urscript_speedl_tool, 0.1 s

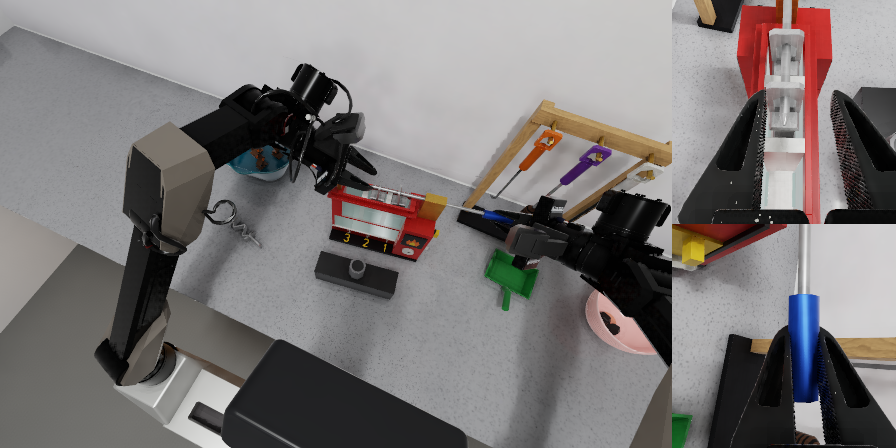R 298 519 256, -50 54 68, 20 -69 70, 15. L 59 487 318, 84 50 -23, -25 -2 -97, 34. Camera 727, 0 91 42, 100 0 0

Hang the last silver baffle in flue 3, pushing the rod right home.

speedl(in_tool([0.000, 0.000, 0.000, 0.00, 0.00, 0.00]), a=5) # right
rq_move(255) # right
speedl(in_tool([-0.042, 0.095, -0.043, -0.19, -0.56, 0.27]), a=5) # left
rq_move(182) # left
